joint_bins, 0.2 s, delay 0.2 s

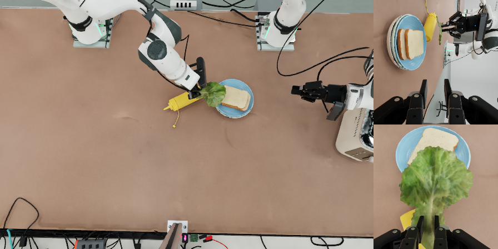R joints 26 34 29 -107 2 155 -48, 401 78 125, -3 43 -90, 100 6 -1, 20. L joints 16 22 9 -120 -50 80 63, 426 481 206, -26 -92 -29, -8 -28 96, 28. Camera 868 33 1051, -32 0 -95, -1 100 0

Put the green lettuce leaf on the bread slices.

137 143 127 156 123 115 126 0 128 128 128 128 128 128 128 82
